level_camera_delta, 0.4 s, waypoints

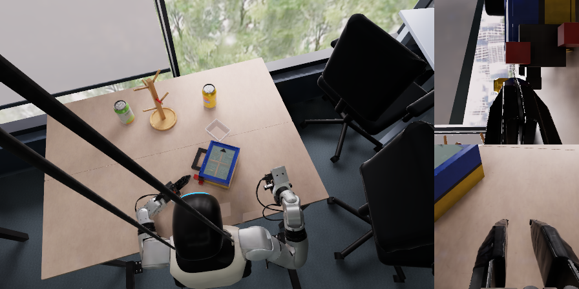R 177 940 353, -27 54 80, 95 0 32, 20. L -134 978 362, 74 1 68, 0 100 -2, 0. Camera 1041, -2 89 46, 100 2 0

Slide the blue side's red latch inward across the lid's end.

R501500500500500500501 L510498498500500500500
